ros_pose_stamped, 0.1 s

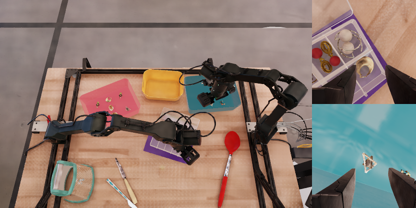R 183 -265 45, -3 0 -100, 48 -88 -1, 35. L -58 -111 46, -3 -35 -94, -77 -59 24, 32. Camera -294 14 1052, 41 0 -91, 0 -100 0
right_pose: {position: {x: 0.1834, y: -0.2647, z: 0.0453}, orientation: {x: -0.969, y: -0.246, z: 0.015, w: 0.004}}
right_gripper: {position: 0.0355}
left_pose: {position: {x: -0.0578, y: -0.1109, z: 0.0462}, orientation: {x: 0.888, y: -0.423, z: 0.063, w: 0.167}}
left_gripper: {position: 0.0319}

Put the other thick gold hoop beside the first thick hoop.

right_pose: {position: {x: 0.1832, y: -0.2648, z: 0.0456}, orientation: {x: -0.969, y: -0.246, z: 0.015, w: 0.003}}
right_gripper: {position: 0.0343}
left_pose: {position: {x: -0.0564, y: -0.1080, z: 0.0501}, orientation: {x: 0.888, y: -0.423, z: 0.063, w: 0.167}}
left_gripper: {position: 0.0317}
